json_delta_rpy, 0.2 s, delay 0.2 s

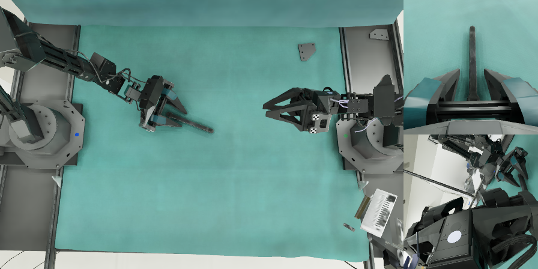R 22 -129 219, -1 100 -4, 66 -2 -75, 32. L 55 90 18, -31 -80 -51, -94 35 2, 38. Camera -159 24 784, 21 0 -98, 1 -100 0

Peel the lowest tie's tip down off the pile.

{"right": {"position": {"x": 0.2, "y": 0.9, "z": 0.0}, "rotation": {"roll": 0.2, "pitch": 1.3, "yaw": 0.0}, "grip": 0.20}, "left": {"grip": 0.00}}
